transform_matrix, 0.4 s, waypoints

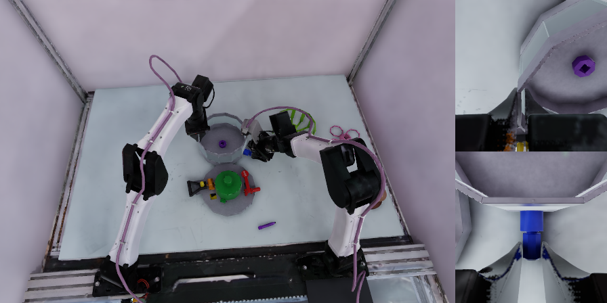R 402 -115 23, 33 63 -70, 90 -45 2, 17. L 456 85 76, 23 4 -97, 7 -100 -2, 3. Camera -91 5 923, 49 -2 -87, -7 -100 -1
right matrix: 0.302 0.895 0.329 0.402 0.631 -0.446 0.635 -0.115 0.715 0.016 -0.699 0.023; gripper: 0.017
left matrix: 0.970 0.069 0.233 0.456 0.062 -0.997 0.037 0.085 0.235 -0.021 -0.972 0.076; gripper: 0.003

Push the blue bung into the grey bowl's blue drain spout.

right matrix: 0.296 0.895 0.333 0.406 0.628 -0.445 0.639 -0.108 0.720 0.020 -0.694 0.023; gripper: 0.003
left matrix: 0.985 0.056 0.164 0.442 0.044 -0.996 0.078 0.087 0.168 -0.070 -0.983 0.050; gripper: 0.000
